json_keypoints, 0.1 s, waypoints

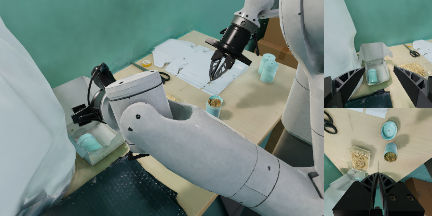R 282 -38 153, 9 58 -81, -96 -15 -22, 0. L 365 313 222, 80 -21 -57, -26 -97 0, 80. Camera -36 539 616, 49 -54 -68, -74 -68 0
{"right": {"points": [270.7, -106.9, 250.2, 291.7, -36.1, 155.1, 272.0, -39.2, 150.6]}, "left": {"points": [269.0, 337.9, 289.7, 351.8, 264.3, 221.7, 377.3, 361.0, 221.7]}}

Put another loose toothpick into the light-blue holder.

{"right": {"points": [262.9, -130.8, 232.0, 286.0, -46.8, 148.8, 266.2, -46.2, 146.3]}}
